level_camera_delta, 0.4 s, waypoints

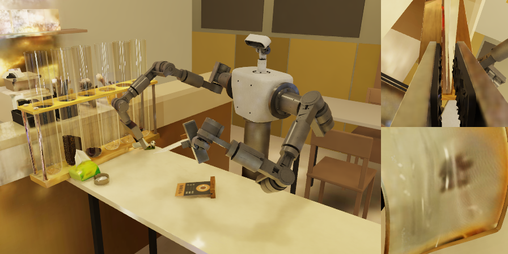R -294 806 1912, 35 89 29, 55 6 -83, 83. L 7 567 1394, -10 33 94, -35 -90 27, 6. Base. Camera 889, 0 34 94, 100 0 0

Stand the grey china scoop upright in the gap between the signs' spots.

R543406421499499500460 L500500500500500500494 B500500500
